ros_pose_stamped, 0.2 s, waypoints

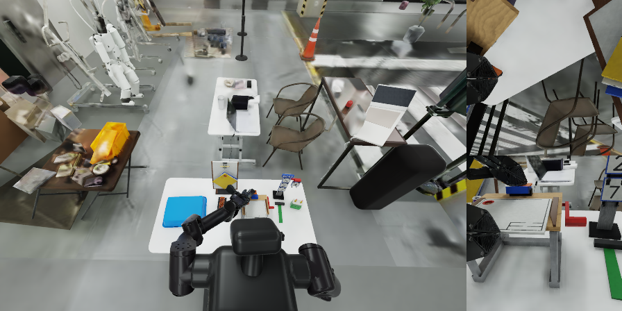R 363 -113 160, 81 7 -58, -57 -6 -82, 0. L 562 -99 178, 60 -52 -61, 46 -40 79, 0. Camera -81 67 1420, 62 -1 -79, 1 -100 2
right_pose: {position: {x: 0.3627, y: -0.1128, z: 0.1604}, orientation: {x: -0.656, y: 0.598, z: -0.311, w: 0.339}}
right_gripper: {position: 0.0000}
left_pose: {position: {x: 0.5619, y: -0.0986, z: 0.1779}, orientation: {x: 0.816, y: 0.373, z: 0.182, w: 0.402}}
left_gripper: {position: 0.0000}

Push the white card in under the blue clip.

right_pose: {position: {x: 0.3808, y: -0.1123, z: 0.1612}, orientation: {x: -0.655, y: 0.599, z: -0.312, w: 0.339}}
left_pose: {position: {x: 0.5599, y: -0.0992, z: 0.1763}, orientation: {x: 0.819, y: 0.370, z: 0.181, w: 0.400}}
